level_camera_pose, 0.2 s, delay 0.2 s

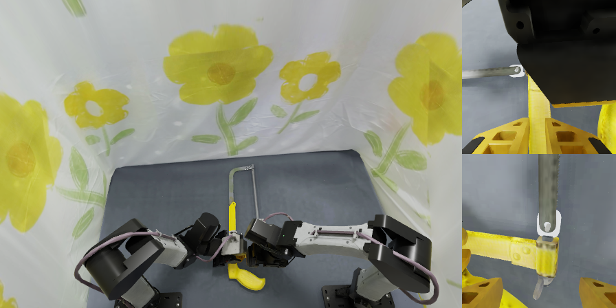R 76 921 224, -25 97 -2, 97 25 3, 55. L 14 920 249, 83 56 -1, -2 2 -100, 10. Camera 950, -2 82 57, 100 2 0
R519730306475597498597525503055 L503730312583556499498502400010

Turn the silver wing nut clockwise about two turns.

R525729306473596497596527504057 L499736312577564501502500400010
